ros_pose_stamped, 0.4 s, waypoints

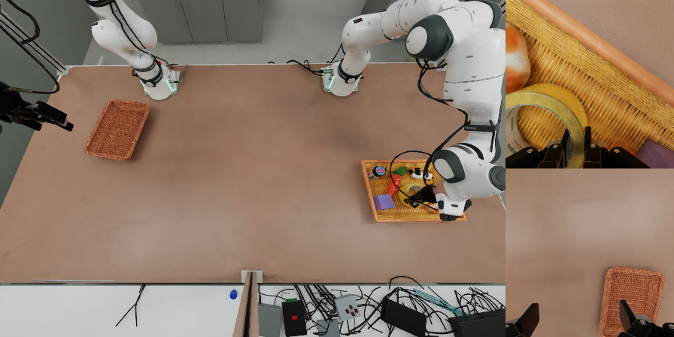R 537 -522 472, -4 3 -100, -5 -100 -3, 89. L 665 718 48, 0 0 -100, 56 -83 0, 18. Camera 822 23 938, -33 -1 -94, 0 100 -1
right_pose: {position: {x: 0.5367, y: -0.5225, z: 0.4725}, orientation: {x: -0.999, y: 0.025, z: 0.020, w: 0.014}}
right_gripper: {position: 0.0888}
left_pose: {position: {x: 0.6654, y: 0.7183, z: 0.0483}, orientation: {x: 0.956, y: 0.293, z: 0.001, w: 0.002}}
left_gripper: {position: 0.0184}

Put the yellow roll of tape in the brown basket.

right_pose: {position: {x: 0.5255, y: -0.4621, z: 0.4339}, orientation: {x: -0.996, y: 0.022, z: 0.018, w: 0.084}}
right_gripper: {position: 0.0791}
left_pose: {position: {x: 0.6535, y: 0.6929, z: 0.1346}, orientation: {x: 0.957, y: 0.289, z: -0.003, w: 0.010}}
left_gripper: {position: 0.0000}
